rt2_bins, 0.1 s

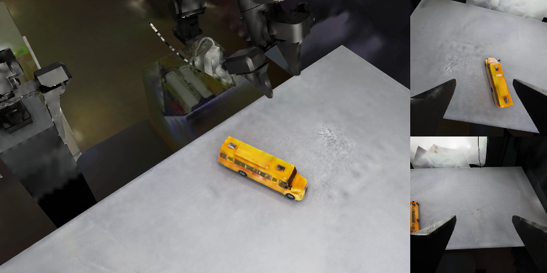R 354 -249 284, 75 -1 -66, -1 -100 0, 86. L 409 182 197, 62 3 -78, 19 -98 11, 86. Camera 718 -232 709, -47 35 -81, 60 80 0

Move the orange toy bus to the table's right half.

0 128 128 128 128 128 128 0 131 113 111 127 132 136 0
